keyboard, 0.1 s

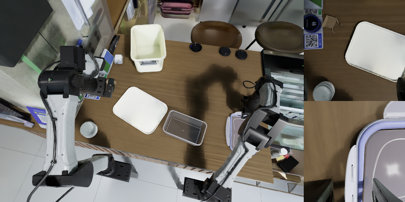R 458 855 333, -4 99 -14, -20 -14 -97, 43. L -219 554 339, 9 87 48, 98 1 -20, 97. Camera 873, -3 90 44, 100 4 0

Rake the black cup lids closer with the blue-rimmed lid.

R> x1
